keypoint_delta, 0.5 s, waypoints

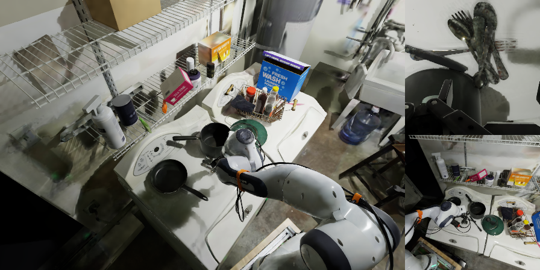R 98 918 559, -17 95 26, -84 0 -54, 84. Camera 1056, 0 78 62, 100 0 0

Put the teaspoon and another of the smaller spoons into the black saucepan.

R493532515464501476537501525
